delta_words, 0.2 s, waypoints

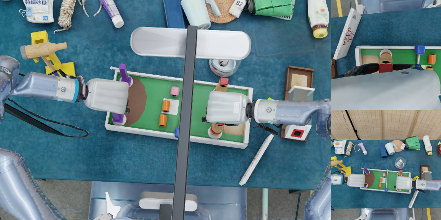R 149 1086 285, -2 99 -16, -99 0 13, 24, tips -6 96 114, -22 114 143, -25 79 89, -39 79 74, -58 82 68. L -141 1072 322, -2 100 -9, 99 1 -11, 15, tips 2 99 116, 24 112 142, 24 77 86, 39 75 74, 56 75 66. Camera 1244, 0 96 28, 100 0 0

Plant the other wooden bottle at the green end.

R down 11 tipaway 0 close 24t500500500i500500500 L down 11 tipaway 0 close 15t500500500i500499500
